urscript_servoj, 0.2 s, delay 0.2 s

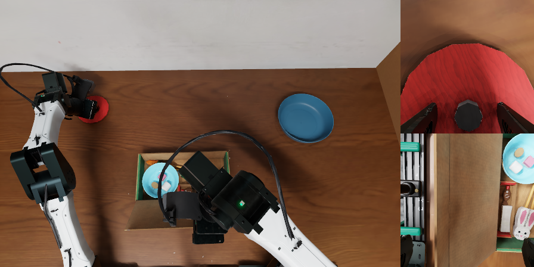R joints 46 81 91 -87 -12 -43, 159 -37 260, 0 30 -95, 100 1 0, 89. L joints 14 148 126 -43 17 29, 584 363 23, 46 -16 -87, -31 -95 1, 49. Camera 78 -32 896, 41 -2 -91, -2 -100 1
servoj([0.8105, 1.4110, 1.5815, -1.5125, -0.2147, -0.7548]) # right
rq_move(6) # right
servoj([0.2529, 2.5798, 2.1955, -0.7570, 0.2975, 0.5044]) # left
rq_move(119) # left

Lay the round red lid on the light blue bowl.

servoj([0.8105, 1.4110, 1.5808, -1.5112, -0.2154, -0.7565]) # right
servoj([0.2527, 2.5804, 2.1956, -0.7480, 0.2975, 0.5024]) # left
rq_move(255) # left
